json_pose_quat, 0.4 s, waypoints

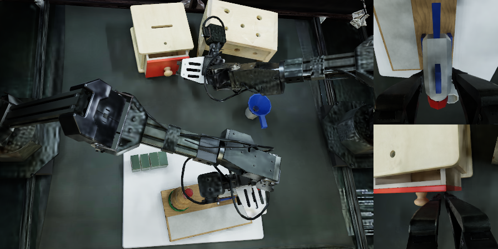R 183 49 65, 52 42 -75, 14 -90 -41, 3. L -149 -66 91, 1 -1 -100, 99 15 1, 33. Camera -252 200 863, 32 -18 -93, -6 -98 17
{"right": {"position": [0.183, 0.049, 0.065], "rotation": [0.221, -0.934, -0.009, -0.279], "gripper": 0.003}, "left": {"position": [-0.149, -0.066, 0.091], "rotation": [0.008, 0.653, 0.758, -0.002], "gripper": 0.033}}

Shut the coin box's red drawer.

{"right": {"position": [0.205, 0.052, 0.065], "rotation": [0.222, -0.936, -0.008, -0.275], "gripper": 0.002}, "left": {"position": [-0.149, -0.066, 0.085], "rotation": [0.014, 0.655, 0.756, -0.003], "gripper": 0.021}}
